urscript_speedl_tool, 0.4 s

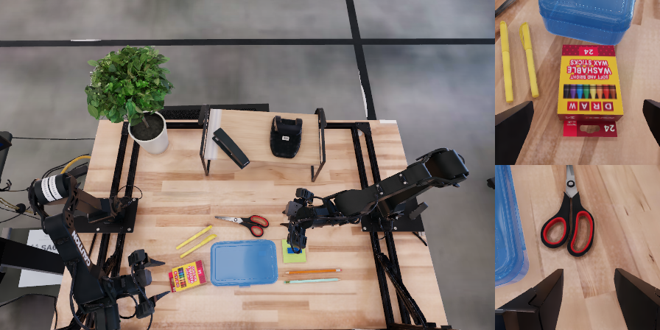R 130 953 254, -60 78 15, 24 0 97, 35. L -243 966 75, 71 67 22, 30 0 -95, 79. Camera 1051, 1 91 42, 100 -1 0

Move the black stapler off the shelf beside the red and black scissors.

speedl(in_tool([0.046, 0.032, 0.000, -0.08, 0.02, 0.11]), a=5) # right
rq_move(79) # right
speedl(in_tool([0.000, 0.000, 0.000, 0.00, 0.00, 0.00]), a=5) # left
rq_move(0) # left
